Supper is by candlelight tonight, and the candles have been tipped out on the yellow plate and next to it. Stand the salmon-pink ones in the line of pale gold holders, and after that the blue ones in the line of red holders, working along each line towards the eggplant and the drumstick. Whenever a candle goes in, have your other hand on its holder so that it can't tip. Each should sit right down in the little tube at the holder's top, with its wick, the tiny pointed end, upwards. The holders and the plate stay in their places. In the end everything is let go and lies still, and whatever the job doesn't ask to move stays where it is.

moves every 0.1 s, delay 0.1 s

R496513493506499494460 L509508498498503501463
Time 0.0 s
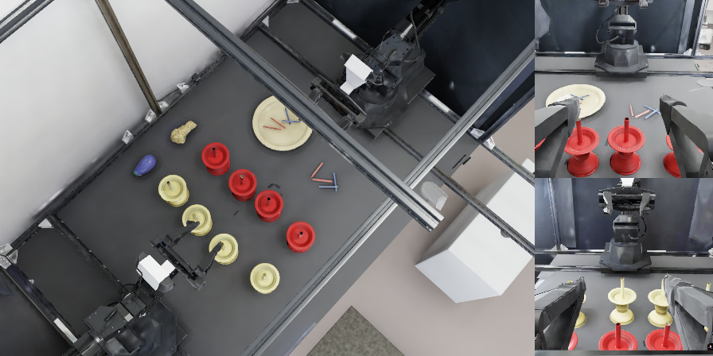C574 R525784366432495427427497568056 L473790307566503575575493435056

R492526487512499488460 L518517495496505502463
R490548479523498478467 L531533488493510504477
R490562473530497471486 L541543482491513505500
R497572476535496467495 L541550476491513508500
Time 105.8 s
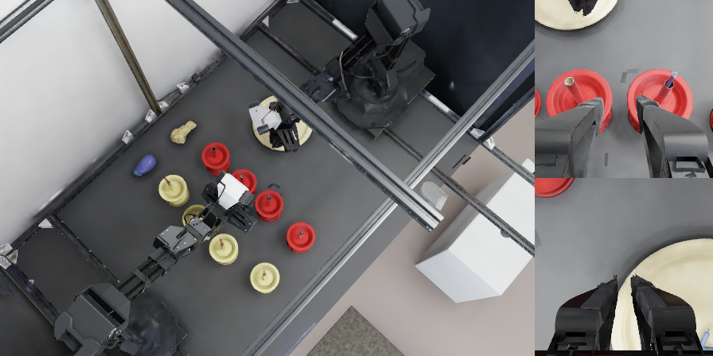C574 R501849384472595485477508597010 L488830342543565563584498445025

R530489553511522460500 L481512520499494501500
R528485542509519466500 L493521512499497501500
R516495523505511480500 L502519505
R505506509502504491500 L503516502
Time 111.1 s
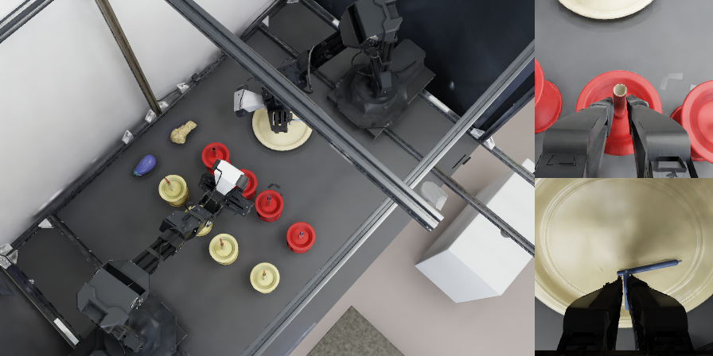C574 R508852400515599500499500600003 L487843352539566565586498450010

R466452495502494527498
R453461492502491541498
R448465481498488548498
R451464474495485549498
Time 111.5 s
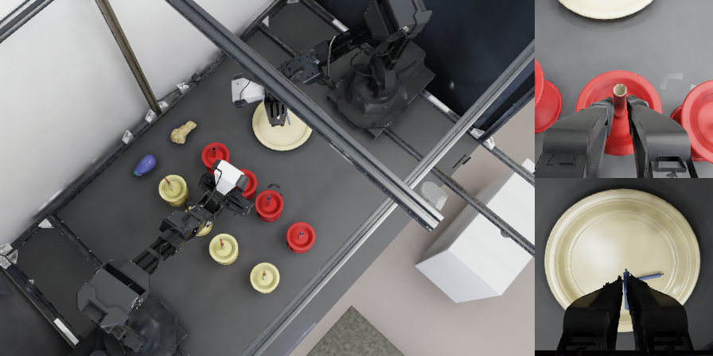C574 R496837397473596501490496599003 L487843352539566565586498450010

R462458463491481547498
R471453453488478545498
R486452445485476540498
R498453440483473535498
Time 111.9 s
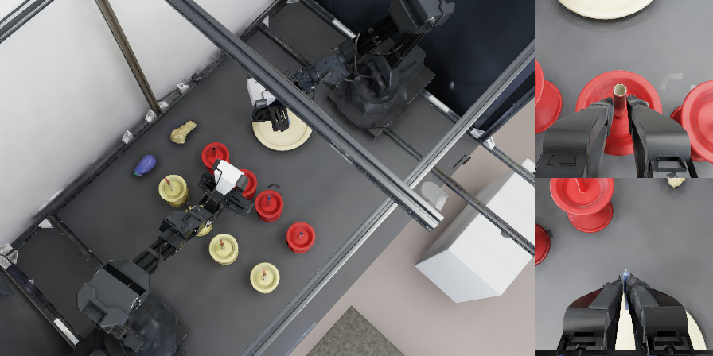C574 R487821383429567478468497595003 L487843352539566565586498450010

R510457438483472529498
R516461439483472525498
R508481441485477518498
R497498444488482513498
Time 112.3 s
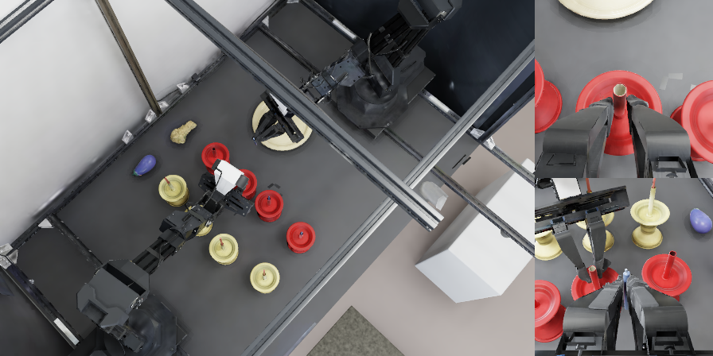C574 R492808361426532440437499577003 L487843352539566565586498450010

R484516458493492506498
R476522471496498503497
R477518482
R482512489498502501497
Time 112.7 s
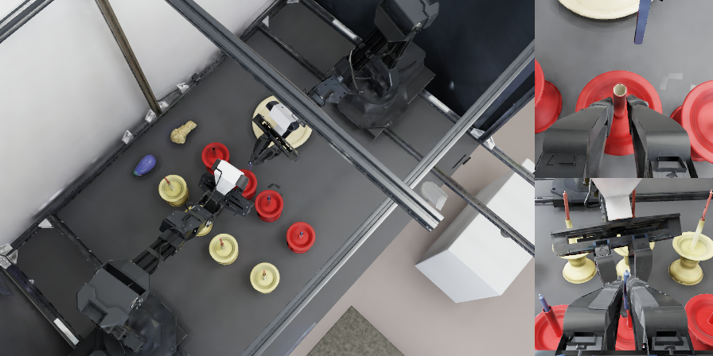C574 R487815352428527436433499574003 L487843352539566565586498450010

R488506493
R493503495
R495499496
R495498497
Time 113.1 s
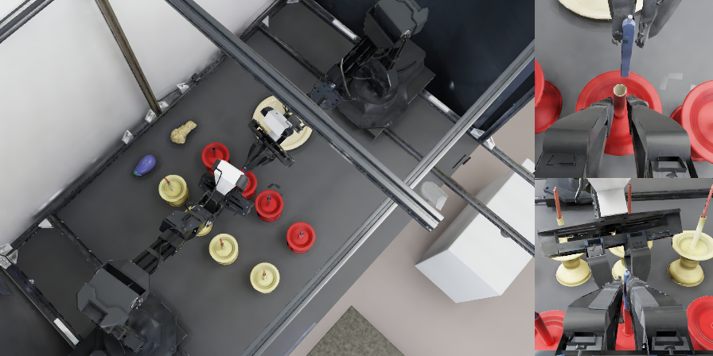C574 R485817351427527437434499575003 L487843352539566565586498450010

R496498497
R496498497
R497498498
R498500498
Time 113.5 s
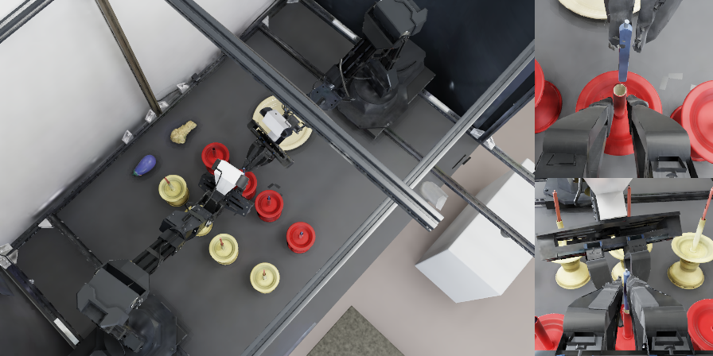C574 R484817351427526437434499575003 L487843352539566565586498450010

hold
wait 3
R500502501501500499497
R499504501
R499505501
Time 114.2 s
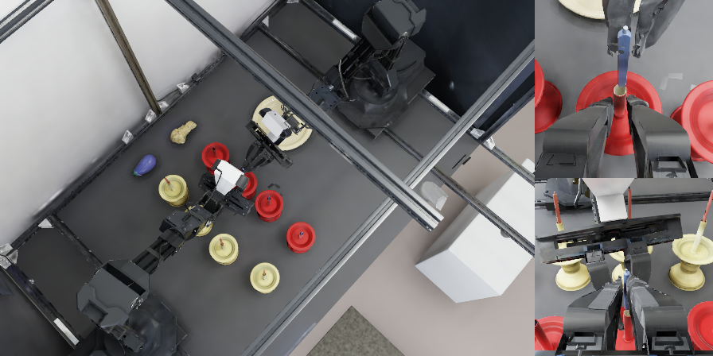C574 R484817350427526436434499575003 L487843352539566565586498450010

R499506502
R499503502
R499502502
R500502502
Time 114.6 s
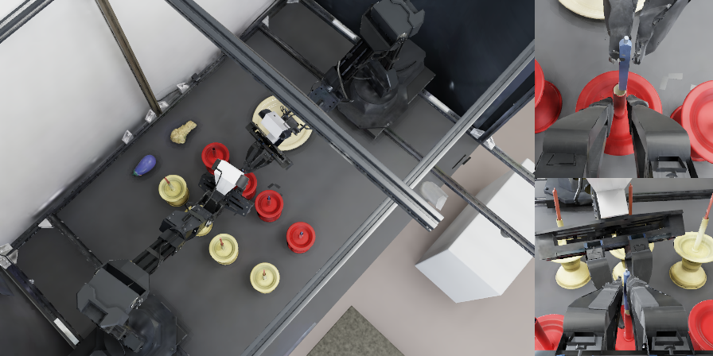C574 R484818350428526436434499575003 L487843352539566565586498450010

R500502502
R499502503
R500502502
R500502502
R500502502
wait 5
R500500501
hold
R500500500
hold
hold
hold
hold
R500502500
R501504500501500499498
R500505500
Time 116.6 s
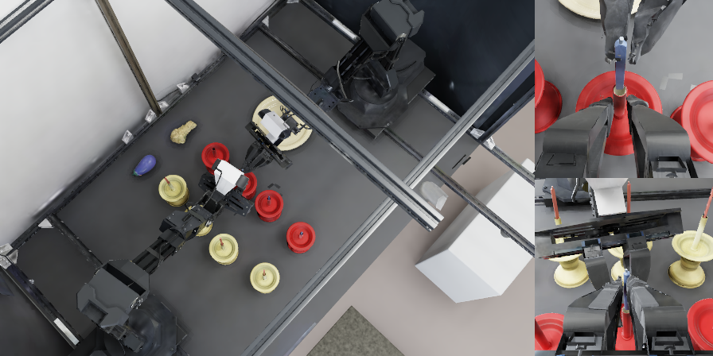C574 R484819350428527437434499575003 L487843352539566565586498450010

R500506500
R500508499501500498497
R500510499
R500507499
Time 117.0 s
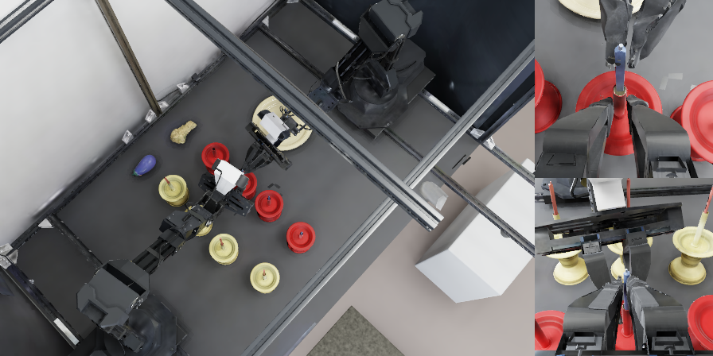C574 R484820350428528437434499575003 L487843352539565565586498450010

R500505500
R500503500
R500502500
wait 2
R500505500
R500508500
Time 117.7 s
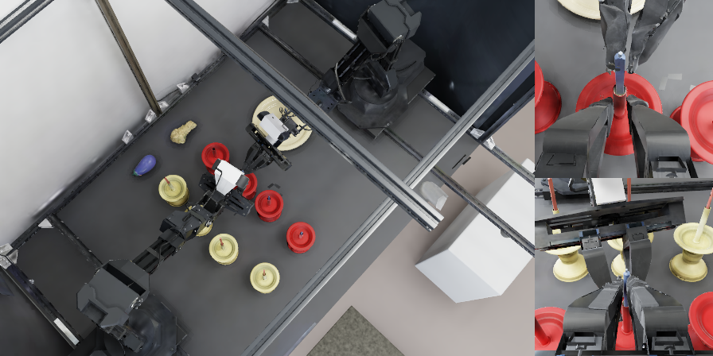C574 R483822350428529437434500575003 L487843352539565565586498450010

R500508500
R500508500
R500508500
R500509500
